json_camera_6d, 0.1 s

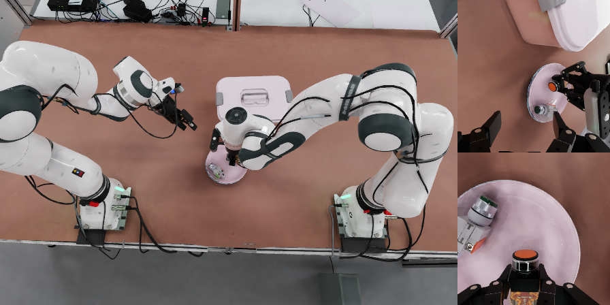R 21 26 1170, -2 41 91, 15 -90 41, 38. L -161 -100 1094, 57 56 60, 69 6 -72, 70. Camera 1118, 2 -40 -92
{"right": {"position": [0.021, 0.026, 1.170], "rotation": [-0.988, -0.150, 0.044, 0.155, -0.897, 0.413], "gripper": 0.038}, "left": {"position": [-0.161, -0.100, 1.094], "rotation": [0.439, -0.825, 0.357, 0.694, 0.060, -0.717], "gripper": 0.070}}

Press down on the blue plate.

{"right": {"position": [0.018, 0.021, 1.177], "rotation": [-0.989, -0.141, 0.044, 0.147, -0.907, 0.395], "gripper": 0.000}, "left": {"position": [-0.183, -0.095, 1.083], "rotation": [0.441, -0.814, 0.379, 0.717, 0.065, -0.694], "gripper": 0.070}}
